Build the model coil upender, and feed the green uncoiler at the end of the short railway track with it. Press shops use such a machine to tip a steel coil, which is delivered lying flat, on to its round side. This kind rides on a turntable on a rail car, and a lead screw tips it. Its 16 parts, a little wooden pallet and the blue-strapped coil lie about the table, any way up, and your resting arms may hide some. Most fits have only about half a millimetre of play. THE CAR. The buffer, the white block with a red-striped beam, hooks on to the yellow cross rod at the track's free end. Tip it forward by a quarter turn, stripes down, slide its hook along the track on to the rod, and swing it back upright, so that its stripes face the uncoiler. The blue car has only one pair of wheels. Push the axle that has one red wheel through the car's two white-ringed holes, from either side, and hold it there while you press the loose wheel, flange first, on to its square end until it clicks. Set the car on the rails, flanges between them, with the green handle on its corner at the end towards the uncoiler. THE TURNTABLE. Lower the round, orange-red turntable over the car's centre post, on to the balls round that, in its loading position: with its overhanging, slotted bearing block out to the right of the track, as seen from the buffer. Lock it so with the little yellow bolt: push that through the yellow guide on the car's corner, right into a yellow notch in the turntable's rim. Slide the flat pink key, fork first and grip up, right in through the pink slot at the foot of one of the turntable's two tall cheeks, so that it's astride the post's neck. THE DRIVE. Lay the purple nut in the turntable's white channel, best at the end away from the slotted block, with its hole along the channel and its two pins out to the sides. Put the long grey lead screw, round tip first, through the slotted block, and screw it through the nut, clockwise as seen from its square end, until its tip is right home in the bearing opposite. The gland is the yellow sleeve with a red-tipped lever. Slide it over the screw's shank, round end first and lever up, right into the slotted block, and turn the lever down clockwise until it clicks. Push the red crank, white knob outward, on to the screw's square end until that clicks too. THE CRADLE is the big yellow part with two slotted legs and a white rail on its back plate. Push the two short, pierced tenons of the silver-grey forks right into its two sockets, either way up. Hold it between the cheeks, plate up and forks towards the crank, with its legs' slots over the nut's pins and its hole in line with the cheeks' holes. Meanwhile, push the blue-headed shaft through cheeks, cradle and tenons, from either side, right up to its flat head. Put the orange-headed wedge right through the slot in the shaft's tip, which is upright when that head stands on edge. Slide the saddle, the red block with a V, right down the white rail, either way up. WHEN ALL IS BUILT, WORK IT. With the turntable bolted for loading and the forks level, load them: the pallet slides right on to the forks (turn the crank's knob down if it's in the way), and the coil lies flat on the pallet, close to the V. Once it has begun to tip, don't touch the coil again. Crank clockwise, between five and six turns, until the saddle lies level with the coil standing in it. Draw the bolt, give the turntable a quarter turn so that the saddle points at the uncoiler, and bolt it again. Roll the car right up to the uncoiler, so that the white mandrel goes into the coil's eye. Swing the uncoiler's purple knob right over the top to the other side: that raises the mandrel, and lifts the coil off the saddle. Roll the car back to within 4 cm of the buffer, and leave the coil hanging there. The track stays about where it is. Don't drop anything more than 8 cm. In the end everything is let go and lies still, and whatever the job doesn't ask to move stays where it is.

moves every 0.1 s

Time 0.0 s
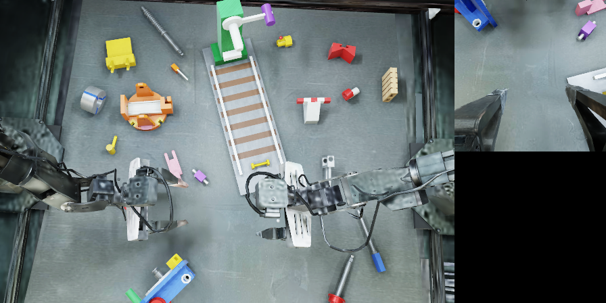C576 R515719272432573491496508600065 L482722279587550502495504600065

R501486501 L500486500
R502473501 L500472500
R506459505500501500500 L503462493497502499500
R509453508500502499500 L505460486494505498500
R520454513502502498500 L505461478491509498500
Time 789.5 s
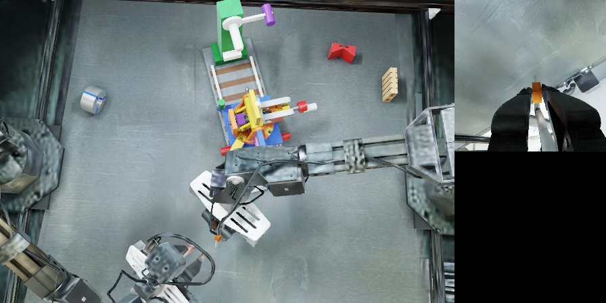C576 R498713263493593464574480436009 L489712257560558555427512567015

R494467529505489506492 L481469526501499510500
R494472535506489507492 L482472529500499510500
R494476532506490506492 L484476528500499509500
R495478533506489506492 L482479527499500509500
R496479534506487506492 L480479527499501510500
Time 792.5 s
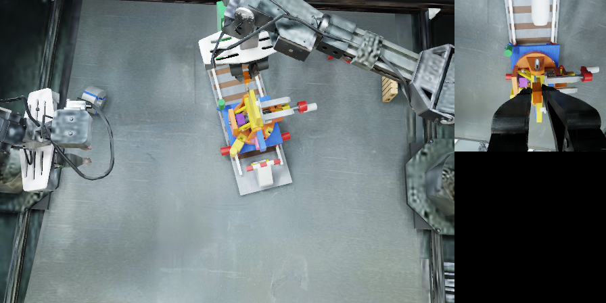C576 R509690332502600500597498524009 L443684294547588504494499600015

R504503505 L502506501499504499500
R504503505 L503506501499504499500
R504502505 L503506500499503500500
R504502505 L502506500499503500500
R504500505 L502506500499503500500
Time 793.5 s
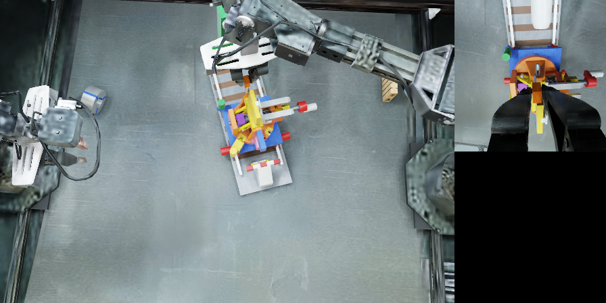C576 R509695332502600500597498524009 L442684294551586498504500600015

R503494505 L505506500
R503494505 L505506500
R503493505 L505506500500498502500
R503494505 L505506500
R503493505 L505506500
R503494505 L505506499
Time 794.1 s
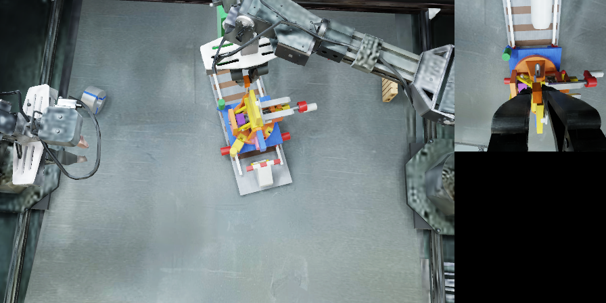C576 R509695332502600500597498524009 L442684294551586498503500600015

R503493505 L505506499499499503500
R503494505 L505506499499499503500
R503493505 L505506499499499503500
R503493505 L505506499500499503500
R503494505 L505506500500499503500
R503494505 L505506500
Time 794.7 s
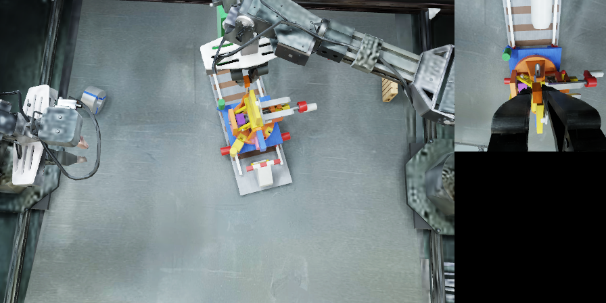C576 R509695332502600500597498524009 L442684294551586498503500600015

R503494505 L505506499499498503500
R503494505 L505506499
R503494505 L505506500
R503493505 L505506500
R503496504 L505506499
R502497503 L505506499
R501498502 L505506499
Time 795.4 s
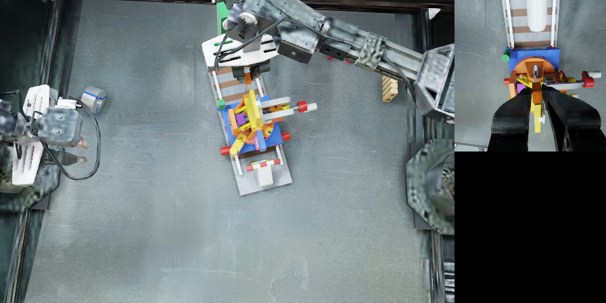C576 R510694333501600501597499523009 L442684294551586498503500600015

R501498501 L505506499
R502499501 L505506500
R502501501 L505506500
R502503501 L505506499
R502503502 L505505499
R502503501 L505505500
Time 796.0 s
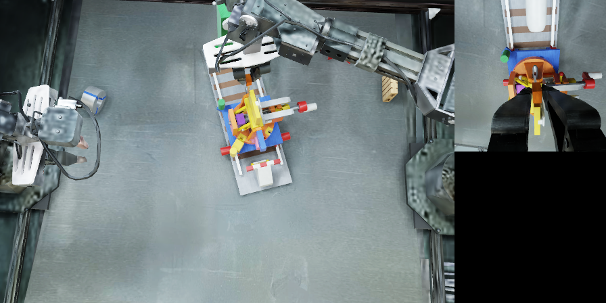C576 R510695333501600501597499523009 L442684294551586498503500600015

R502501501 L505506500
R502499501 L505506499
L505505499
L505505500
L505506499
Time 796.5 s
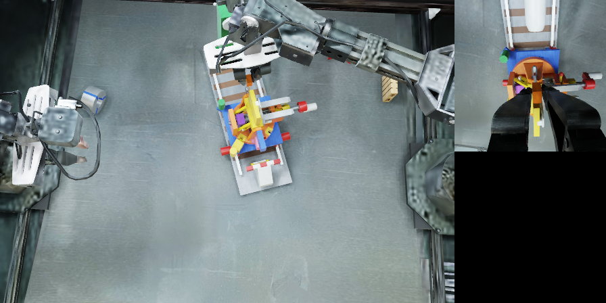C576 R511695333501600501597499523009 L442684294551586498503500600015

L505506499
L505505500
L505506500
L505506499
L505506499
L505506499
L505506500
L505505500
L505506500
L505506499
L505506499
L505506499
L505506499
L505506500
L505506500
L505505499
L505506499
L505506500
L505506500
L505506499
L505506500
R499501499 L505506499
R499503499 L505505499
R499503500 L505506499
R499502499 L505506500
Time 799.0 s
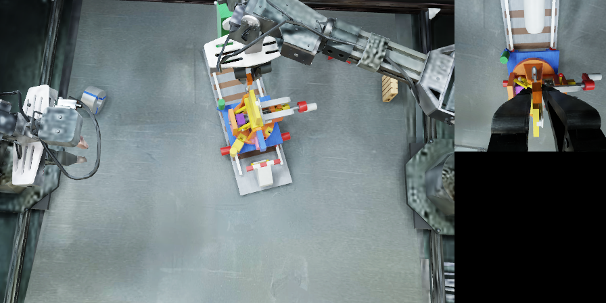C576 R511695334501600501597499523009 L442684294551586498503500600015

R500502499 L505506500
R500502499 L505506499
R499502499 L505506499
R500502499 L505506499
R500502500 L505506500
R500502500 L505505500
R499502499 L505505499
R500502499 L505506499
R500502499 L505506499
R499502499 L505506500
R499502499 L505506500
L505506499
L505506499
R499502499 L505506499
L505506500
R499502499 L505506500
L505506499
L505506499
L505506499
R500502500 L505505499
L505506500
L506506500
L505506500
R500502500 L505505499
L505505499
R500502499 L505506499
R500504499 L505506500
R500505499 L505506499
R501505499 L505506499
R501505499 L505505499
R501504500 L506506500
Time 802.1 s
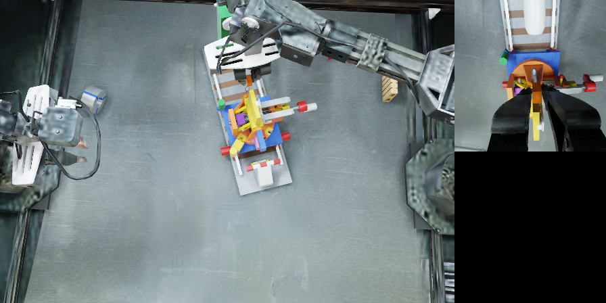C576 R511697334501600501597499523009 L442684294551586498503500600015

R500504500 L505506500
R501504500 L505506500
R500503499 L505506499
R500502500 L505506499
L505506499
L505506500
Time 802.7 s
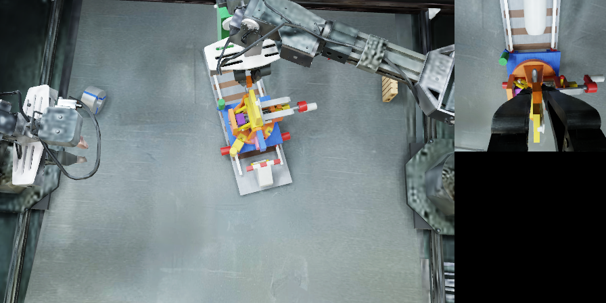C576 R511697333501600501597499523009 L442684294551586498503500600015

L505506500
L504504499
L504503500
L504503500
L504503500
L504503500
L504503500
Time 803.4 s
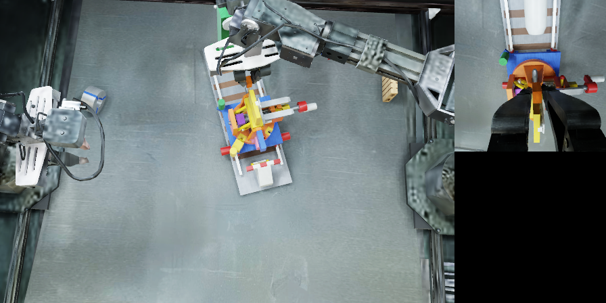C576 R511697333501600501597499523009 L442685294550587498503500600015

L503502500
L503501500
L503501500
L503502500
L503501500
L503501500
L503501500
L503501500
L503501500
L503501500
L503501500
L503501500
L502501500
L502501500
R501503500 L502501500
R501506500 L502501500
R500506500 L502501500
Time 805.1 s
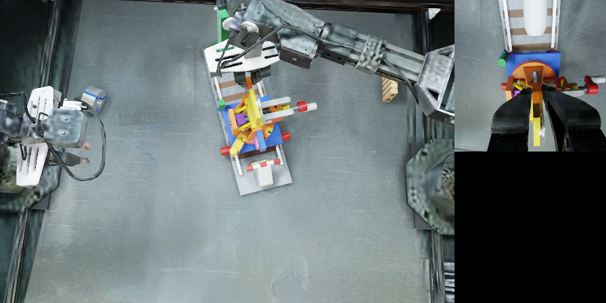C576 R511699333501600501597499523009 L443685294550587498503500600015

R500505500 L503501500
R500507500 L503501500
R500507500 L502501499
R500506500 L503501500
R500506500 L502502500
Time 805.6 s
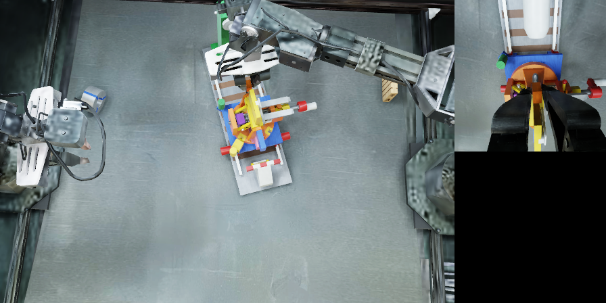C576 R511702333501600501597499523009 L443685294550587498503501600015

R500507500 L503501500
R500507499 L502501500
R500500500 L503501500
R500500500 L502501500
R501500500 L502501500
R500499499 L503501500
R500499499 L503501499
L502502500
R500499500500500500514 L502501500
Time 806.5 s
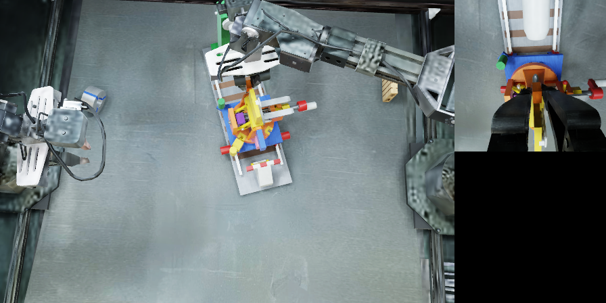C576 R511702333501600501597499523010 L443685294550587498503501600015

R499499500500500500512 L502501500
R499499500500500500510 L503501500
L502502499
L502501500
R499497500
R499497500
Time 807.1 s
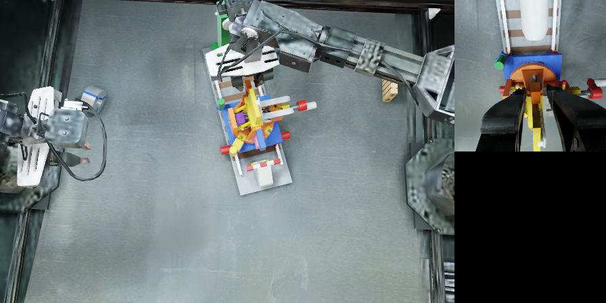C576 R511702333502600501597498523020 L443685294549587498502501600015

R499498500
R499498500 L502500500
R499498500
R498497500
R499497500
R499498500
R498497499
R498497500
R499498500
R498497500
R498497500
R498497500
R498498499
R498497500
R499498500
R499498500
R499498500
R499498500
hold
R500488501
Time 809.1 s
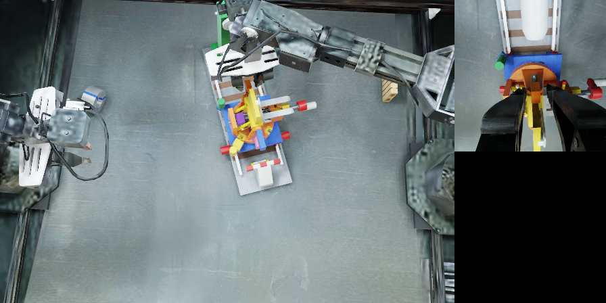C576 R511702333502600501597498523020 L443685294549587498502501600015

R501476502501501500500
R506475509504504500540
R512479515506506500540
R520490523509509500531
R527496530511512501512
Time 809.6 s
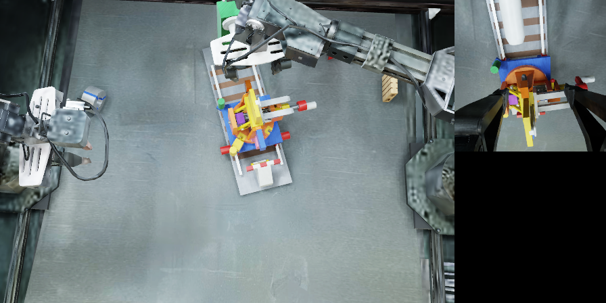C576 R515697338504600508599495515063 L443685294549587498502501600015

R522500525509510501500
R524504523509509501500
R528507523510509500500
R530508524510509500500
R533510525510508500500
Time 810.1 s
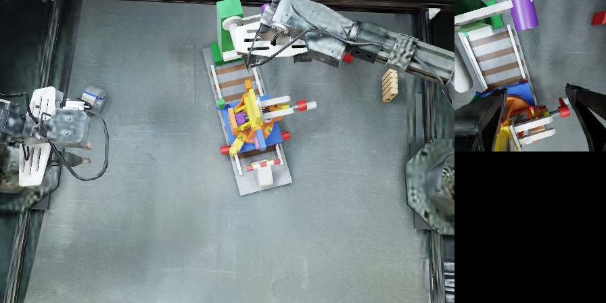C576 R526701347507598521600493500065 L443685294549587498502501600015

R535512524510508500500
R535511523510508500500
R536511521510507500500
R538512519511506501500
R537512517510505501500
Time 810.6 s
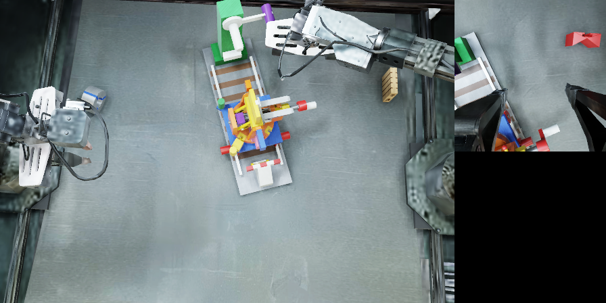C576 R540707355510593534599494489065 L443685294549587498502501600015

R538513514509504501500
R540514512509503501500
R539515511509503500500
R536516510508502500500
R531516507506501500500
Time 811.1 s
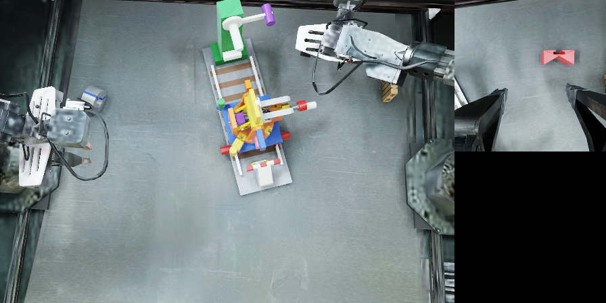C576 R554713359510588545599497483065 L443685294549587498502501600015

R528515505504501500500
R522512504503500500500
R517511504
R514512504502500500500
R511511503
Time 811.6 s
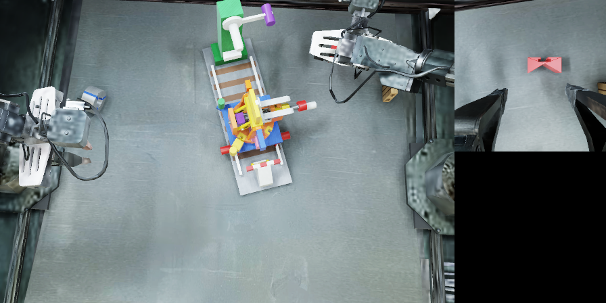C576 R561718361509587549599499483065 L443685294549587498502501600015

R511509503
R510509503
R510509503
R510510503
R509509502
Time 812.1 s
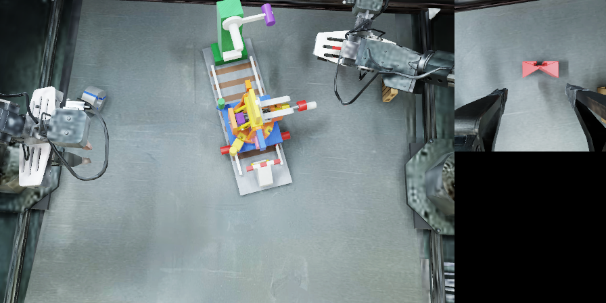C576 R563720362508586550599500483065 L443685294549587498502501600015

R508508501
R507506500
R506506500
R506506500
R506506500
R506506500
R506506500
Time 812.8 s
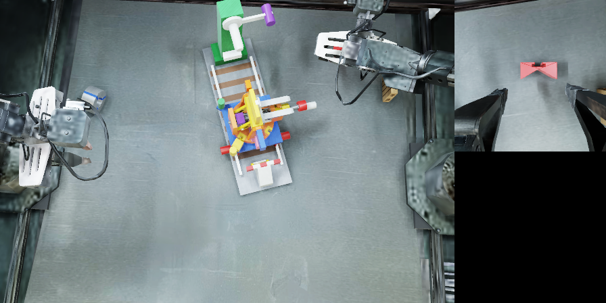C576 R564721362509586550599499483065 L443685294549587498502501600015

R505504499
R503503500
R502501500
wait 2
R501504502501501500500
R502507503
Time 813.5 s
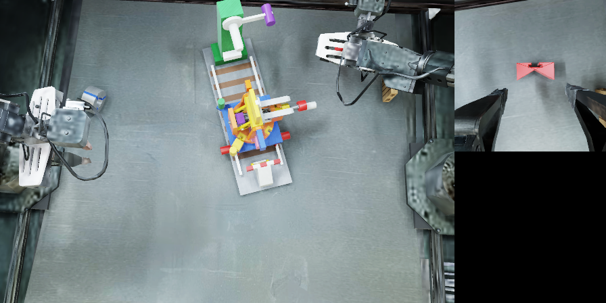C576 R565722363510586550598499482065 L443685294549587498502501600015

R501508504
R501508504
R501508504
R501508504
R501507503
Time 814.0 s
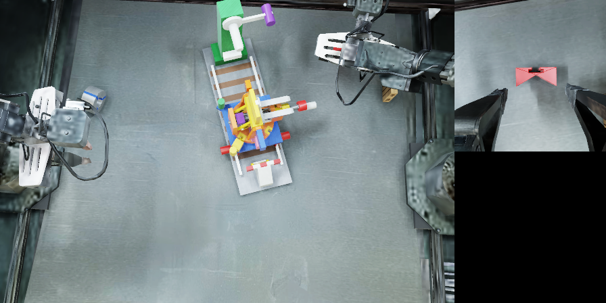C576 R565726364510586550598499482065 L443685294549587498502501600015

R501503502
hold
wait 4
R500505502
R501509505
R501511505
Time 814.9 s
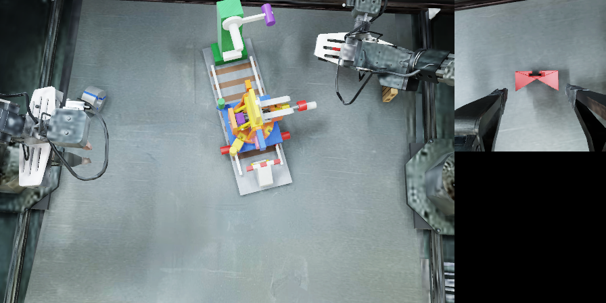C576 R565728366510586550598499482065 L443685294549587498502501600015

R501507503
R501506503
R501507503
R501508504
R501507504
